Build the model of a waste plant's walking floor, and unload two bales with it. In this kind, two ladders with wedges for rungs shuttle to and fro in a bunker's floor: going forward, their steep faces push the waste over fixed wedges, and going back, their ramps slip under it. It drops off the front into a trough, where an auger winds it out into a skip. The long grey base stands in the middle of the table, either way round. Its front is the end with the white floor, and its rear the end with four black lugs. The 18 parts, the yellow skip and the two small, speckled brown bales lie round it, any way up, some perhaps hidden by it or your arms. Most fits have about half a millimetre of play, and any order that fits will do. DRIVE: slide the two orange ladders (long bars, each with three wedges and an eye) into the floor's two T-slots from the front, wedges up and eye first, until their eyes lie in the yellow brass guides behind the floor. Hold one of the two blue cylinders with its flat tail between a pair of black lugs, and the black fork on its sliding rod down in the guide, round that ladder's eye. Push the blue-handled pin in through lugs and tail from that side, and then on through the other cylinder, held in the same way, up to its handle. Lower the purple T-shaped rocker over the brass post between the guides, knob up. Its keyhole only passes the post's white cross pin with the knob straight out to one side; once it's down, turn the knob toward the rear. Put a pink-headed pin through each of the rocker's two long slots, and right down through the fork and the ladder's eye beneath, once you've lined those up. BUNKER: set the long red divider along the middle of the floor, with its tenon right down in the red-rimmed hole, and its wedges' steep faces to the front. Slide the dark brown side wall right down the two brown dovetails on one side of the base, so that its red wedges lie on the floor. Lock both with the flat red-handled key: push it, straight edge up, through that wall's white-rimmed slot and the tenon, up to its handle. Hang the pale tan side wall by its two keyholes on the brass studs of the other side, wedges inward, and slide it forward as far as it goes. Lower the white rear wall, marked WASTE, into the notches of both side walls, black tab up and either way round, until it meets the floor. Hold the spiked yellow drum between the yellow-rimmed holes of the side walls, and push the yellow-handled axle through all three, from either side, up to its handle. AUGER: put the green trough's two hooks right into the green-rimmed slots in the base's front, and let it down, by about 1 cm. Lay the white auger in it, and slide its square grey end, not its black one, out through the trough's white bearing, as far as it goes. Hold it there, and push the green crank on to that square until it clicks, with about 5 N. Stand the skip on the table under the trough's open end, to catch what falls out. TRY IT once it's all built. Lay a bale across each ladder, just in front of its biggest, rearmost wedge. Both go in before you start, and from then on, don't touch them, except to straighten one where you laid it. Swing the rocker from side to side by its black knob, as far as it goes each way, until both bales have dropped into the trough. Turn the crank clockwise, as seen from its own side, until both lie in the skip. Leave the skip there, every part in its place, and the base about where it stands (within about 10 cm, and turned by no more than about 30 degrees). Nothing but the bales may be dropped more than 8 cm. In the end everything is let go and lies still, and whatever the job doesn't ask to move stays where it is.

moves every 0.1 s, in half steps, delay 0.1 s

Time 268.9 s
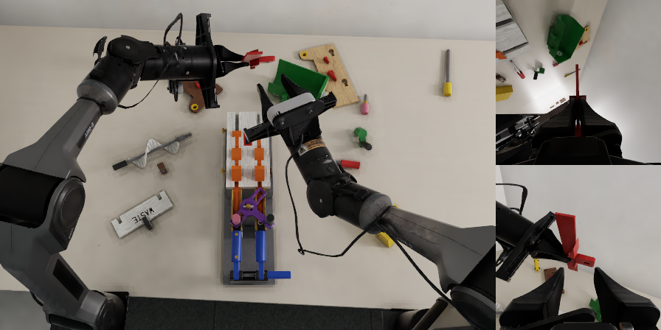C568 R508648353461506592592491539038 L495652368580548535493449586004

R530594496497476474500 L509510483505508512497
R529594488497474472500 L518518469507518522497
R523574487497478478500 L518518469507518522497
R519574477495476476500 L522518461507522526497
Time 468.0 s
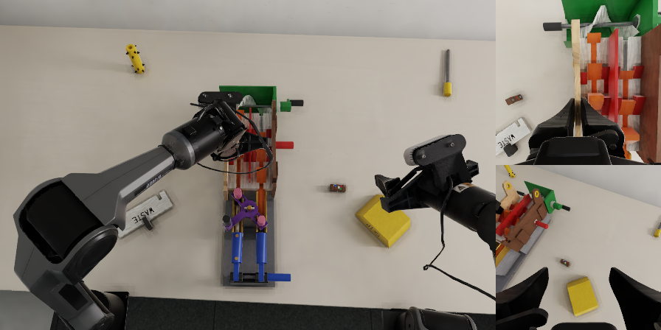C568 R563660315476574562593499537080 L485686339497596528600504498007

L501500518
L501500518
L501500518
L501500518
L501500518
L501500518
L501500518
L501500518
L501500518
L499502514502496498494
L496502508500498500494
L494504502
L492504498498500502494
L492504498
L492504500
L492504500
L492504500
L492504500
L492504500
L492504500
L492504500
L492504500
L492504500
L492504500
L492504500
L492504500
L490502499498500498494
L490500497500500494494
L490500497
L490500497
L490500497
L490500497
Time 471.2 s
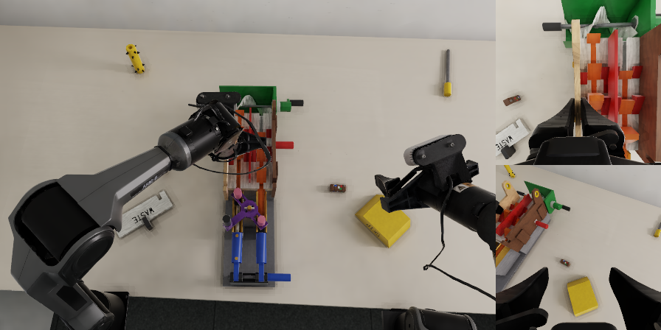C568 R563660315476574562593499537080 L485686339500596528600501498007

L490500497
L490500497
L490500497
L490500497
L490500497
L490500497
L490500497
L490500497
L490500497
L490500501
L492500506
L493500510
L493500514
L493500518
L493498520
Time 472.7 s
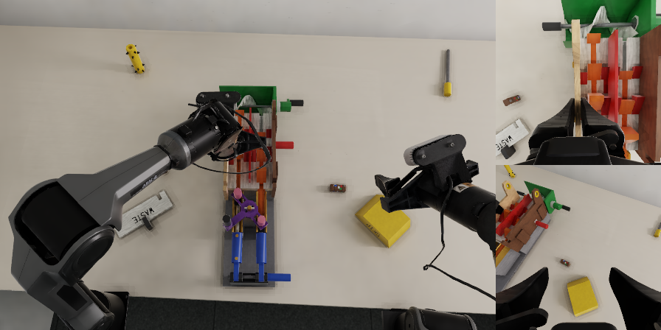C568 R563660315476574562593500537080 L485687339500596527600501498007

L493498520
L493498518
L493500516
L493500516
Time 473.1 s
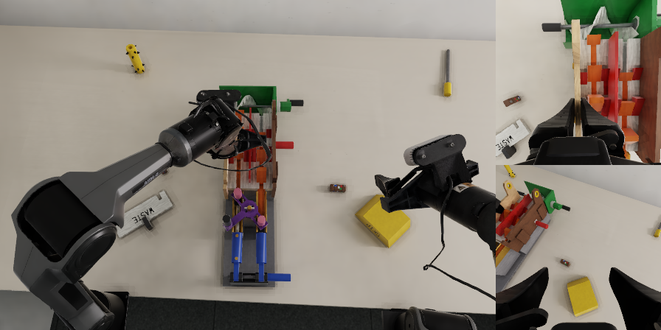C568 R563660315476574562593500537080 L485687340499596527600501498007

L493498516
L493498514
L493500514
L493500516
L493500516
L493498514
L493498514
L493500514
L493500514
L495498514
L497500512
L497500514504498500494
L499498516
L499498516
L497500516
L497498516
L499498516
L497498516
L499498516
L499498516
L497498516
L497498516
L499498516
L499498516
L497498516
L497498516
L499498516508500500494
L499498516514498499494
L499498516514498499494
L499500516510498497494
L499500514508498498494
L499500514506498498494
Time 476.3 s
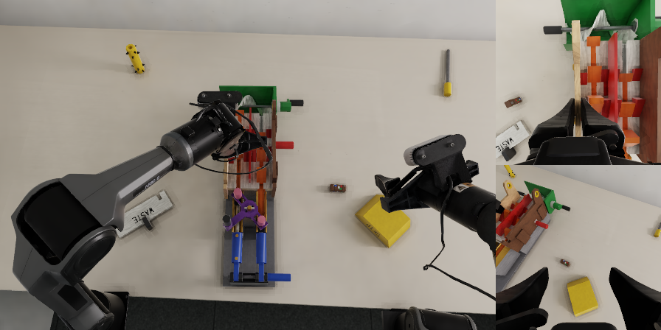C568 R563660315476574562593500537080 L485686340498595530600503498007

L499500516506498498494
L499500516506498498494
L499500514506498498494
L499500514506498498494
L497500516506498496494
L499500514506498496494
L499500514506498498494
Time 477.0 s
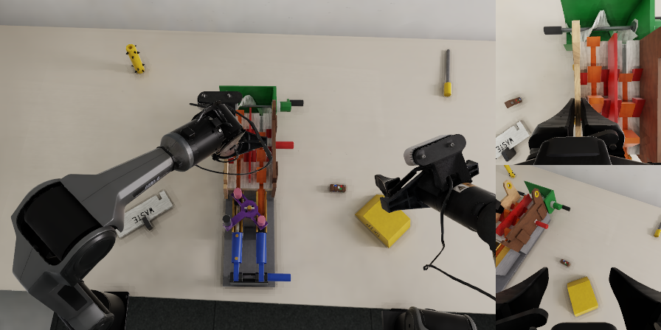C568 R563660315476574562593500537080 L485686340498595530600503498007

L499500514
L499500514
L497500518504498494494
L495500520502498492494
L495500520502500494494
L495498520
L495498518
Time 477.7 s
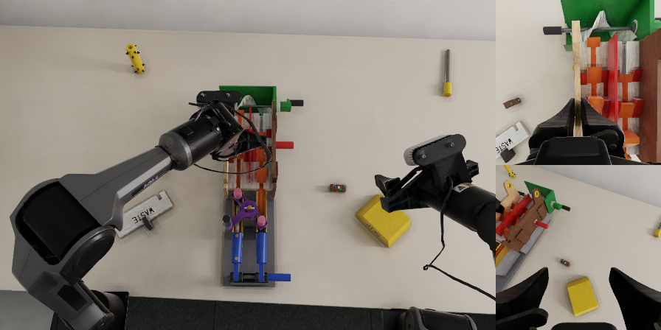C568 R563660315476574562593500537080 L485687341499595530600501498007

L497498516
L497500516
L497500516
L495498516
L495498516
L497498516
L497498516
L497498516
L495498516
L497498516
L497498518
L497500520
L497500520
L497498518
L497498518
L497498520
L497498518
L497498518
L497498520
L497498520
L497498518
L497498518
L497498518
L497498518
L497498520
L495500512504498500514
L494500506502500500508
L494500504500500502505
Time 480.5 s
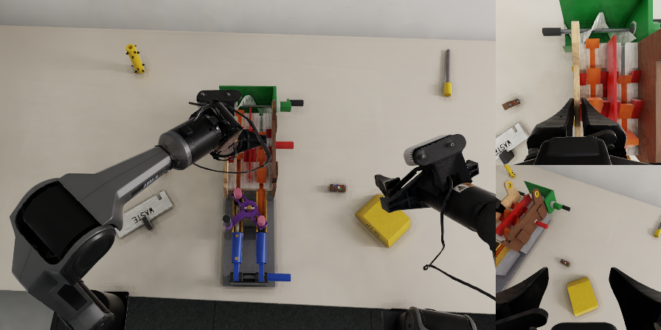C568 R563660315476574562593500537080 L486687341500595531600501497012

L488500501
L488498501
L488498501
L488498501
L488498501
L488500501
L488500501
L490498501
L490500501
L490500501
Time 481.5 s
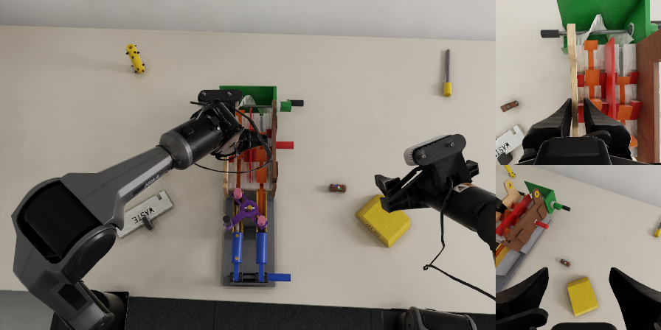C568 R563660315476574562593500537080 L486687341501595531600500497014

L490500501
L492500500
L492500500
L492500498
L492502498
L494502498
L496502496
L496502496
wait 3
L498484494
L497468488
L499456486
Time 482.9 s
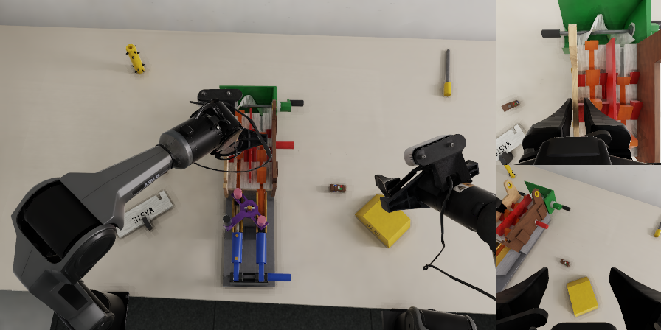C568 R563660315476574562593500537080 L486686341500595530600501497014

L501446488
L506458492
L508474496
L508486500
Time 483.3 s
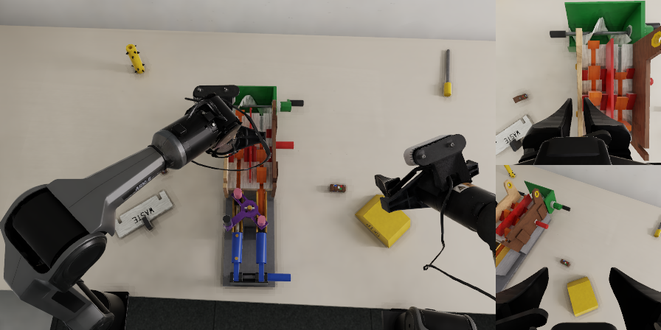C568 R563660315476574562593500537080 L485680339499596529600502498014

L506490502
L506490502
L506490502
L506490502
L504494502
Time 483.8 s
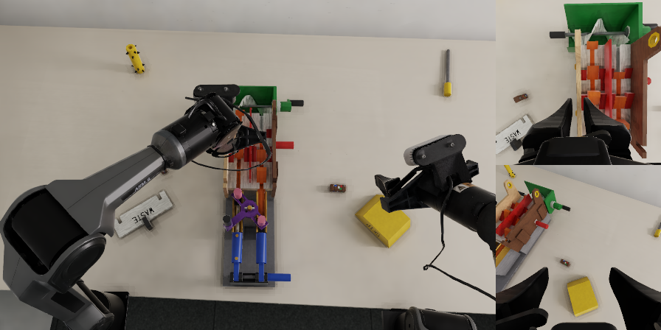C568 R563660315476574562593500537080 L485680339499595530600501498014

L502496500
hold
L497486476495490488485
L494472454491482476485
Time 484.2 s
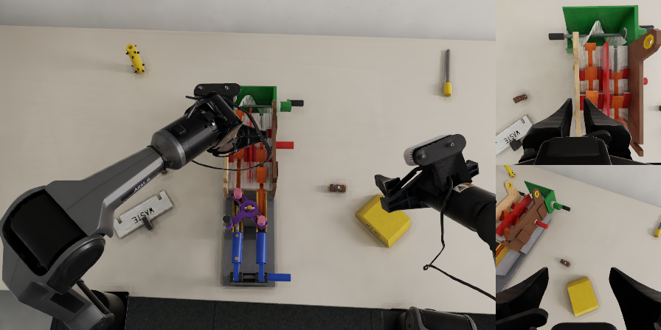C568 R563660315476574562593500537080 L485678339500595530600500498009

L489466437486474467500
L484468431484468465500
L483478435484464465500
L483484437484464465500
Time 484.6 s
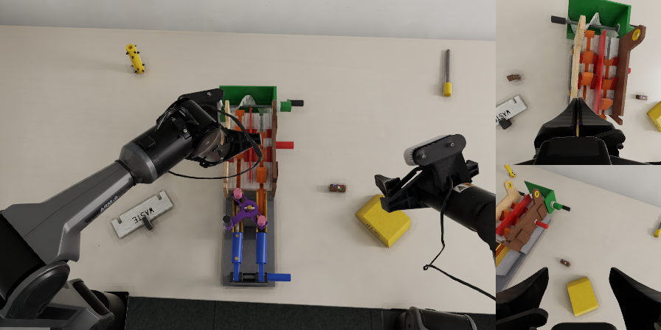C568 R563660315476574562593500537080 L485671329513596526598484509000

L485496441484464465500
L489504445484464465500
L491518450484462465500
L492528454486462467500
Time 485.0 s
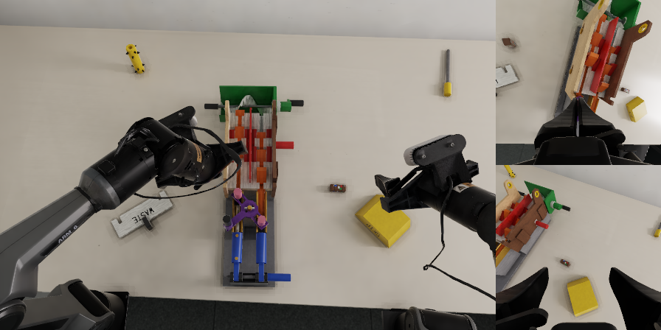C568 R563660315476574562593500537080 L482670318527594521590468529000

L492542460486460467500
L492552466486458469500
L495560478489460473500
L495560488491466478500
